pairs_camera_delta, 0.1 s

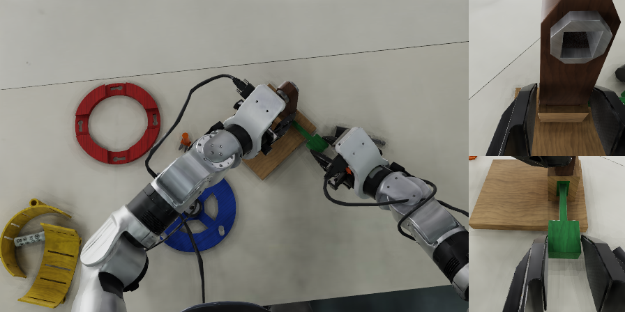R 138 -13 917, -61 -45 65, 70 -70 17, 24. L 75 -78 902, 62 -48 62, 70 70 -16, 39. Camera 919, 0 -26 -97

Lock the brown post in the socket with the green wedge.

R: position x=-5 y=-4 z=+1 rotation rx=+0.1 ry=-0.2 rz=-0.2 grip=-24 | L: position x=-2 y=+4 z=+7 rotation rx=-1.3 ry=-1.4 rz=+0.4 grip=-39
